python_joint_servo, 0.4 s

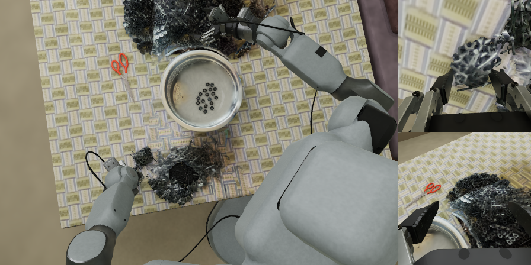R joints -74 59 42 102 25 -35 -16, 538 -362 256, 82 13 -56, 15 -99 -1, 100. L joints -18 -62 111 -79 -129 24 -22, 421 221 33, 1 4 -100, -34 -94 -4, 53. Camera 216 101 1482, 8 -13 -99, -82 -58 1
right.servo_j([-1.298, 1.037, 0.734, 1.776, 0.432, -0.603, -0.275])
right.gripper.move(0.100)
left.servo_j([-0.307, -1.080, 1.934, -1.380, -2.245, 0.425, -0.389])
left.gripper.move(0.053)

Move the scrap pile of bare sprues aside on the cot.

left.servo_j([-0.295, -1.103, 1.957, -1.352, -2.252, 0.402, -0.361])
left.gripper.move(0.065)
